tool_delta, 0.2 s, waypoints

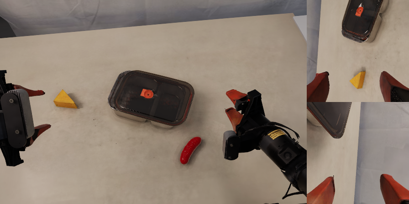R 194 547 315, -39 34 86, -14 -94 31, 56. L -222 439 237, 41 69 59, 12 61 -79, 60. Camera 717, 0 86 50, 100 0 0

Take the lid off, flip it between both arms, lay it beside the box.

R524479517504524474499 L517492506494507511499
